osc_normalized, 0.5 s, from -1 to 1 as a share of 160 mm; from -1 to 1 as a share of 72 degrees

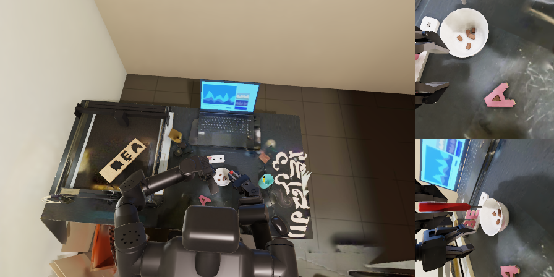R 388 -107 196, 64 46 -62, -62 78 -6, 16. L 399 19 89, 5 -8 -100, -45 89 -9, 50. Camera 55 17 1363, 41 1 -91, 8 -100 2

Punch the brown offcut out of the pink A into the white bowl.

[0.000, 0.000, 0.000, 0.000, 0.000, 0.000, 1.00, -0.402, 0.052, -0.089, -0.249, 0.402, 0.142, 0.05]
